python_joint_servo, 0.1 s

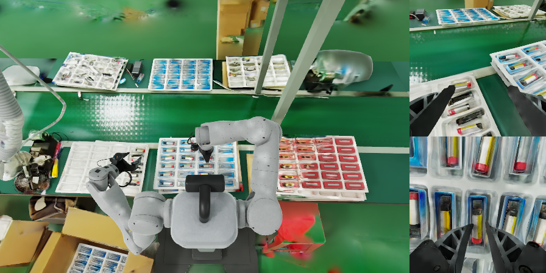R joints 22 -84 -47 -94 79 42 26, 376 1 89, 0 0 -100, 100 7 0, 24. L joints 105 -75 -140 -112 16 37 -83, 355 395 148, 73 -34 -59, -38 -92 6, 82. Camera -145 -16 1280, 48 2 -88, 1 -100 -2
right.servo_j([0.381, -1.467, -0.820, -1.635, 1.374, 0.725, 0.460])
right.gripper.move(0.024)
left.servo_j([1.828, -1.306, -2.443, -1.946, 0.273, 0.644, -1.442])
left.gripper.move(0.082)

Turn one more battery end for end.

right.servo_j([0.392, -1.465, -0.818, -1.639, 1.376, 0.726, 0.467])
right.gripper.move(0.023)
